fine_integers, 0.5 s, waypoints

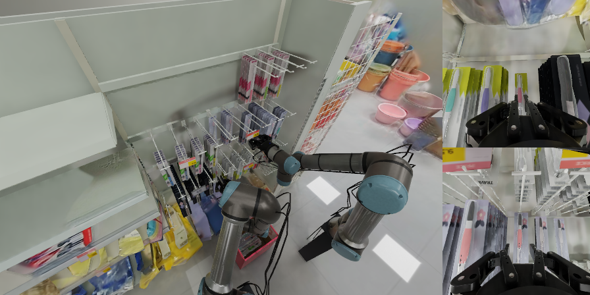R 624 -105 960, 98 0 -18, 0 100 0, 53. L 622 120 682, 98 -11 -17, 11 99 0, 16. Camera 70 433 1690, 58 -34 -74, -50 -86 0
62432,-10504,96038,37,17485,3,5297,62228,11995,68195,904,17357,-826,1641

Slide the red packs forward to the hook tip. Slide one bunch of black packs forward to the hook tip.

64415,-10341,96004,25,17499,-4,6526,64150,12032,68070,931,17419,-795,5659
